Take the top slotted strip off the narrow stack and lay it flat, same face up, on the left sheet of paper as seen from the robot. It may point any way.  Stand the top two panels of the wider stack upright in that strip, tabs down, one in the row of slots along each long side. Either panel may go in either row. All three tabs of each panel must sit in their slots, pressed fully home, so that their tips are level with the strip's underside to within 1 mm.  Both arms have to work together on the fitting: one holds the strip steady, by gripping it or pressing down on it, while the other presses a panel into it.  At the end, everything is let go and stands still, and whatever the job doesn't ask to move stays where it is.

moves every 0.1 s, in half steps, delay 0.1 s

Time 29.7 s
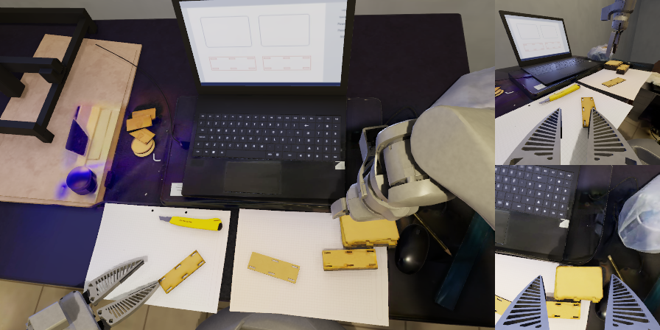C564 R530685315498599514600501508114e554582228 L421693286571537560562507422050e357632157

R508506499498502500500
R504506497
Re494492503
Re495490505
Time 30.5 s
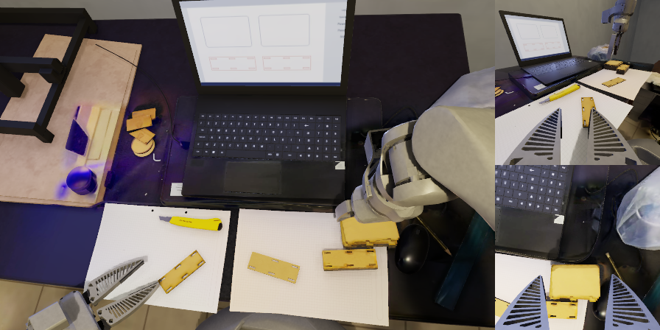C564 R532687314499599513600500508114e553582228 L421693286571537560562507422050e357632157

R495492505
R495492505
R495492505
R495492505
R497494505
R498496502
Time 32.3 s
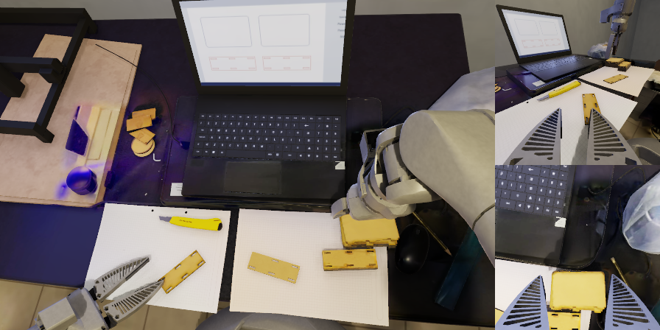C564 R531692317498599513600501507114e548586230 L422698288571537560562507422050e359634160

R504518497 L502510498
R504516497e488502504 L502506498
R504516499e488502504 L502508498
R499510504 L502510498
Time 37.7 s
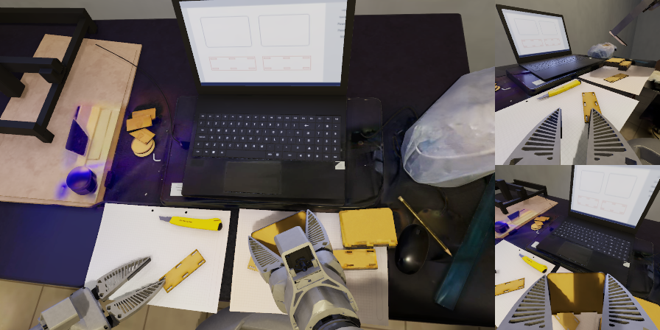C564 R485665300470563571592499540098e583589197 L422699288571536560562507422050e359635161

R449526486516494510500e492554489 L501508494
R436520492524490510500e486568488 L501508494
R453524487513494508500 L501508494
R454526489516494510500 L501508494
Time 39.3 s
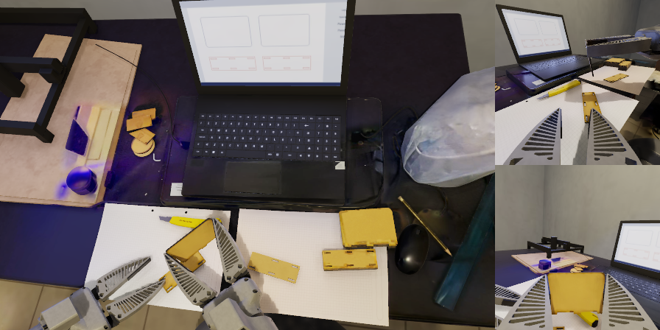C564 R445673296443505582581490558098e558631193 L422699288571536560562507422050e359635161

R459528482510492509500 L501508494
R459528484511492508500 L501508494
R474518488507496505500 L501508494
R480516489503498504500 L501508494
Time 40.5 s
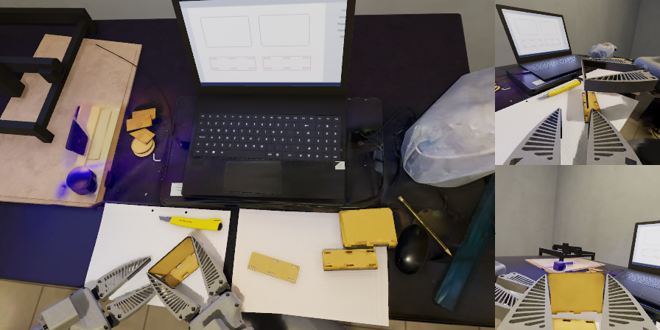C564 R435681291438495578578490562098e542643187 L422699288571536560562507422050e359635161

R493510495 L501508494
R493504495 L501508494
R495500497 L501508494
L501508494
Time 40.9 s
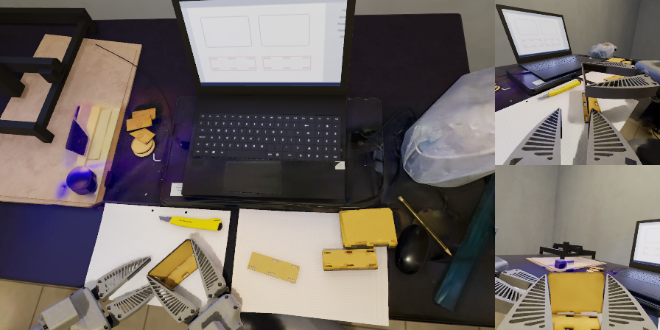C564 R434683291438495578578490562098e540643187 L422699288571536560562507422050e359635161

L501508494
L501508494
L501508494
L501508494
L501508494
L501508494
R498502498 L501508494
R495504497500502502500 L501508494
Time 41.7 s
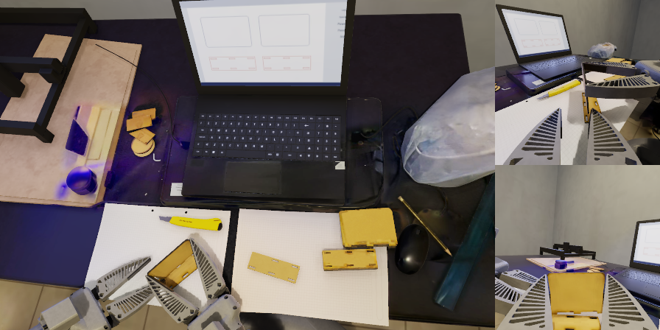C564 R434682291438495578578490562098e540644186 L422699288571536560562507422050e359635161

R493506497 L501508494
R496508499 L501508494
R500508500 L501508494
R500506500 L501508494
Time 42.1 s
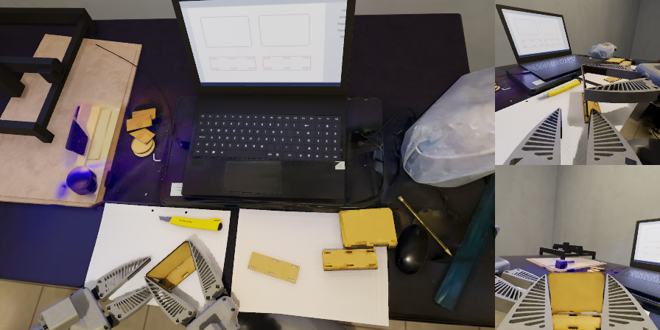C564 R433684290438494579579490561098e538645186 L422699288571536560562507422050e359635161

R500504498 L501508494
L501508494
L501508494
L501508494
L501508496
L501508496
L501506496
L501506496
R498502500 L501506496
R496502501 L501506496
R494502501 L501506496
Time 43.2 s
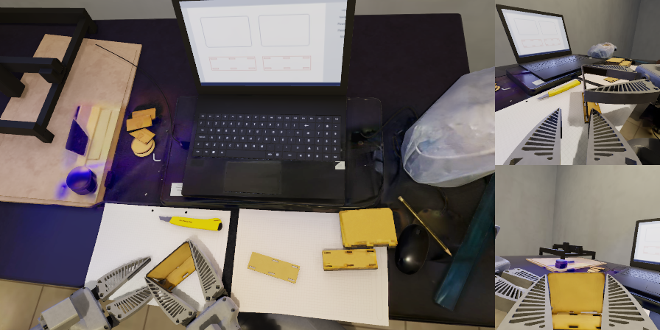C564 R433684290438494579579490561098e537645185 L422699288571536560562507422050e359635161

R494504501 L501506496
R494504499 L501506496
R496502499 L501506496
R497502496 L501506496
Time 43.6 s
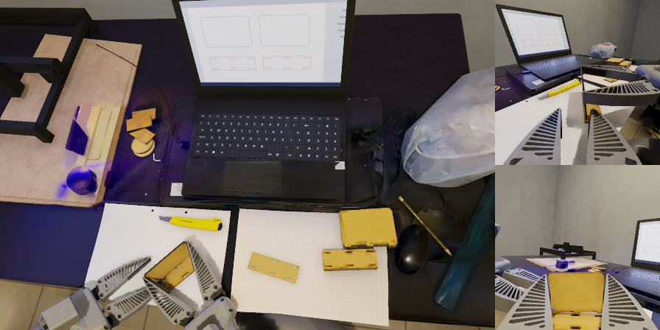C564 R432684290438494578579490561098e536645185 L422699288571536560562508422050e359635161

R497502496 L501506496
R497502494 L501506496
R499504492 L501506496
R497504494 L501506496
R495504495 L501506496
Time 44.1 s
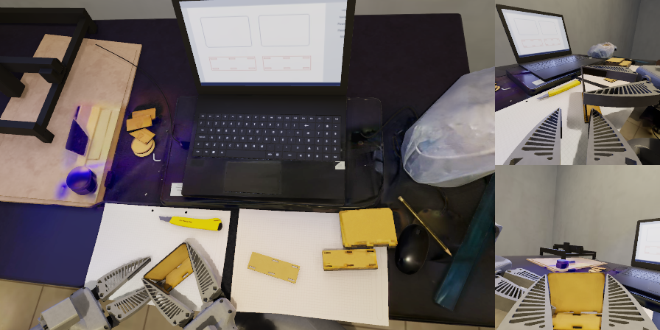C564 R432684289439494579579491561098e536645185 L422699288571536560562508422050e359635161

R495502497 L501506496
R495502497 L501506496
R495502497 L501506496
R495500497 L501506496
R497500496 L501506496
R497500496 L501506496
R495500497 L501506496
R495500497 L501506496
R495500497 L501506496
R495500497 L501506496
R495500497 L501506496
R495500497 L501506496
R497500496 L501506496
R497500496498500500500 L501506496
R498502498 L501506496
R498502498498500502500 L501506496
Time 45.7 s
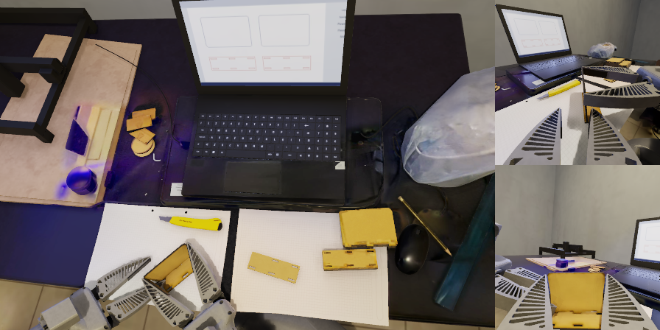C564 R432685289439495579579491560098e536646185 L422699288571536560562508422050e359635161

R500504500499500504500 L501506496
R500504500497500505500 L501506496
R500504500 L501506496
R500504500497498505500 L501506496
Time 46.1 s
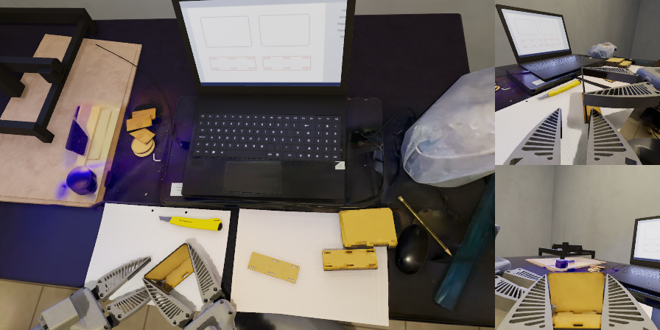C564 R432685290440494580580493560098e535646184 L422699288571536560562508422050e359635161

R502504500497498505500 L501506496
R502506500497498505500 L501506496
R500506502 L501506496
R500506500496498503500 L501506496
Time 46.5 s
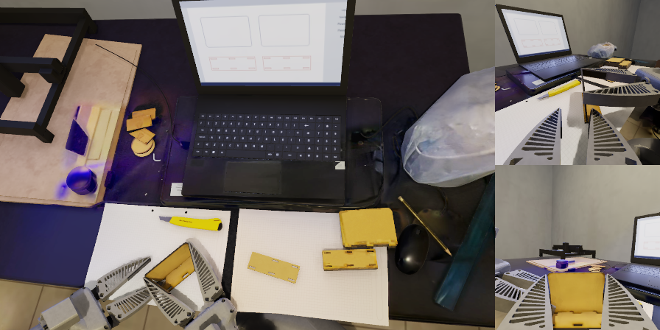C564 R432685290439494579579496561098e534646184 L422699288571536560562508422050e359635161

R500504500 L501506496
R502504500 L501506496
R502504498 L501506496
R504504497 L501506496
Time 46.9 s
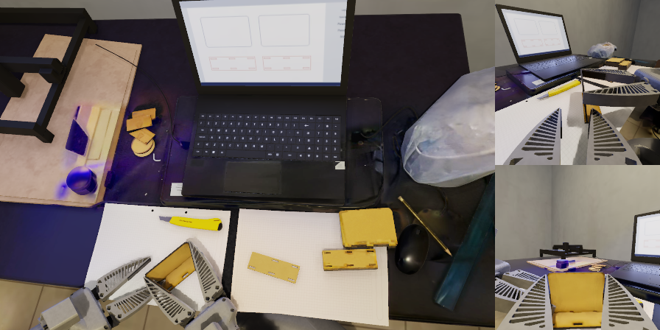C564 R432685290439494579579497561098e534646184 L422699288571536560562508422050e359635161

R505504495 L501506496
R505506495 L501506496
R505506495 L501506496
R505506495 L501506496
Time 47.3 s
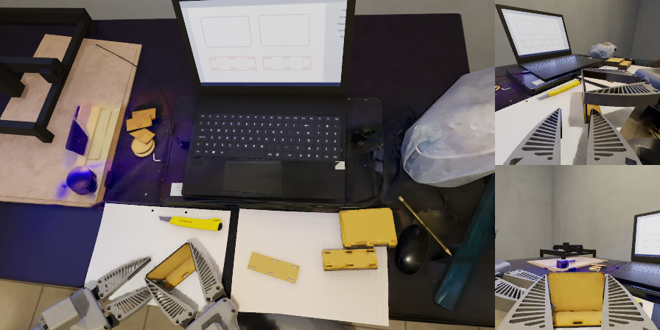C564 R433685290439494579579498561097e534646184 L422699288571536560562508422050e359635161

R505506495 L501506496
R506506497 L501506496
R504506497 L501506496
R504506497 L501506496
R504504497 L501506496
R504504497 L501506496
R504506497 L501506496
R502506500 L501506496
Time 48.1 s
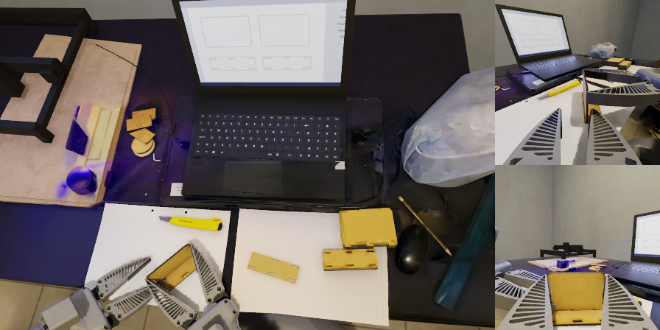C564 R433685290438494579579498562097e535646183 L422699288571536560562508422050e359635161

R502506500 L501506496
R502504498500502500518 L501506496
R502502498500502500518 L501506496
R504498497500500500512 L501506496
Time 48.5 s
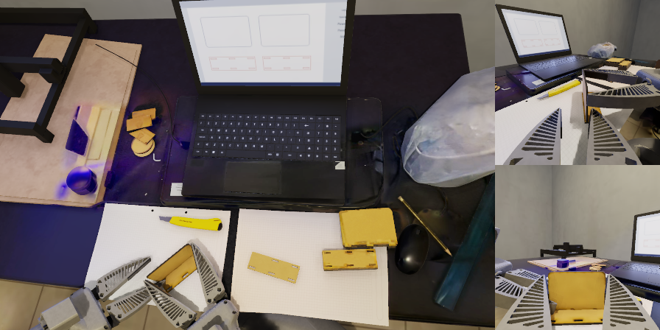C564 R433686289439494579579498561113e535646183 L422699288571536560562508422050e359635161

R506494497 L501506496
R513488492 L501506496
R520482487500502498500 L501506496
R533476493491504493500 L501506496
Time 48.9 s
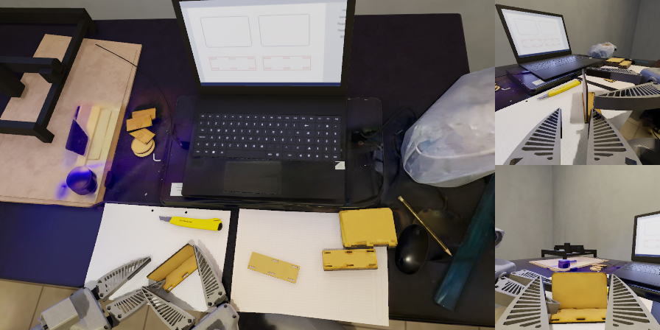C564 R434684286438494579579498562114e541644184 L422699288571536560562508422050e359635161

R542472499484504488500 L501506496
R556464519477506483500 L501506496
R562464530472508480500 L501506496
R568460533470510479500e591420524 L501506496
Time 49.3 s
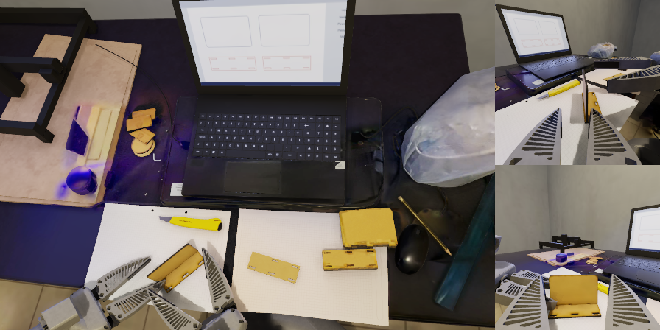C564 R442679287442517579581500559114e560632188 L422699288571536560562508422050e359635161

R574462530470510479500e578422516 L501506496
R553470524484508486500 L501506496
R554472522488508490500 L501506496
R568480519482510491500 L501506496
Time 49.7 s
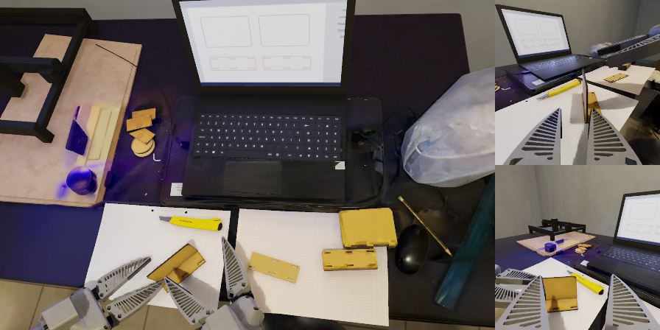C564 R451676290447533578583500556114e570621190 L422699288571536560562508422050e359635161

R573470523482512489500 L501506496
R577470522482512489500 L501506496
R576470520480512489500e532454497 L501508496
R577470522482512489500e528458495 L501508494
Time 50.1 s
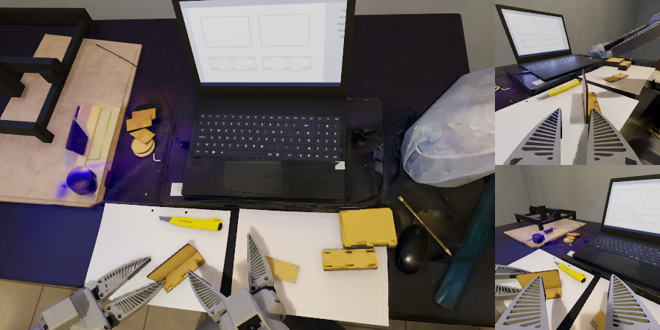C564 R464672293456548576587502549114e577612191 L422699288571536560562508422050e359635161

R575476514482510489500 L501506496
R578476516480512487500 L501506496
R577470522482512489500 L501506496
R573466523482510489500 L501508494
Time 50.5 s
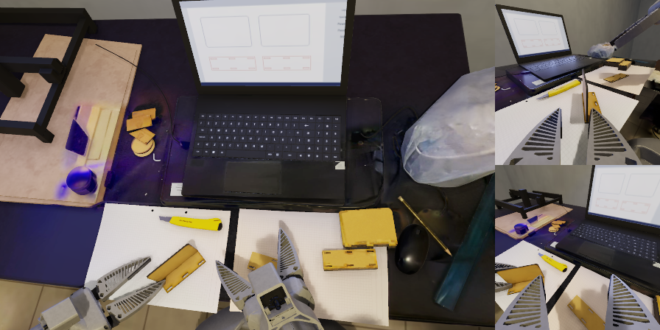C564 R478670295465563570590502543114e581604192 L422699288571536560562508422050e359635161

R576468520482512489500 L501508494
R575468522484512488500e505464515 L501506496
R577480526480512489500 L501506496
R581494523476514490500 L501508496
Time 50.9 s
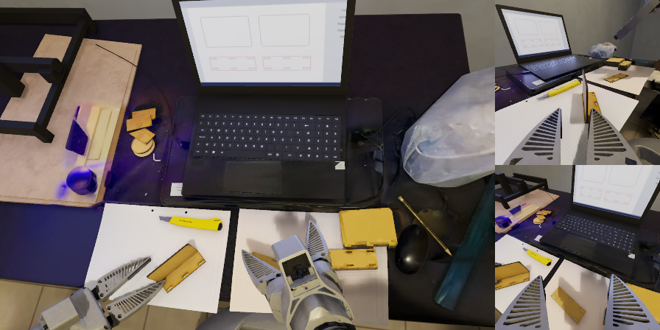C564 R491668297475575561593502536114e582596196 L422699288571536560562508422050e359635161

R565490526482512491500 L501508496
R558498531483514493500 L501506496
R560514533477516496500 L499506496
R552510532483514497500 L501508496
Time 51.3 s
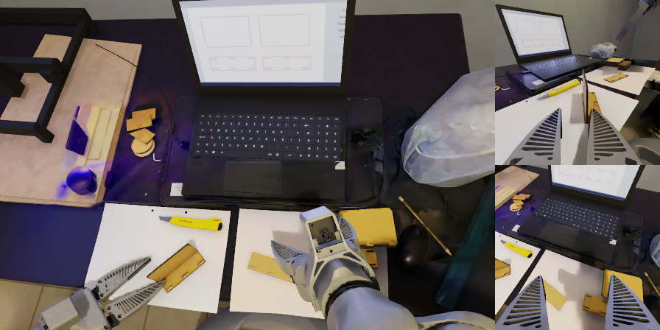C564 R504671302485585550596502527114e580592202 L422699288571536560562508422050e359635161

R550512530481514495500 L501508496
R555522527477516496500 L499506496
R551518528481514495500 L501506496
R549520524479514495500 L501506494
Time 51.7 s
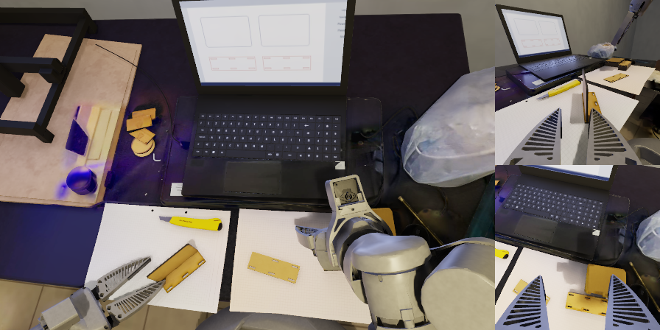C564 R515676307492592539598502517114e574589210 L422699288571536560562508422050e359635161

R551522524477516496500 L501506496
R547518525481514497500 L499508496
R535516519484512499500e460478541 L499508496
R526516512484510499500e459480537 L499506496
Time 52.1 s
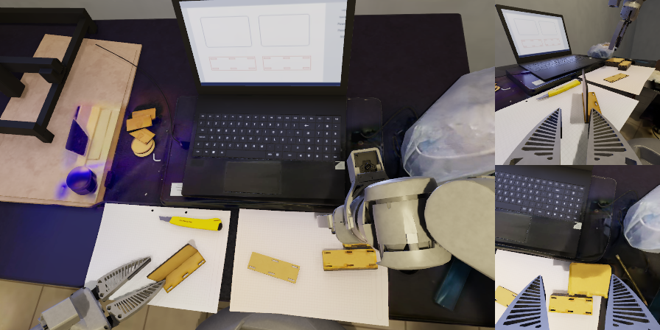C564 R525683310497597525600501508114e567588218 L422699288571536560562508422050e359635161

R521502519488508500500 L501506496
R514504514490506502500 L501508496
R513508508492506499500 L499508496
R507506505494506501500 L499508494
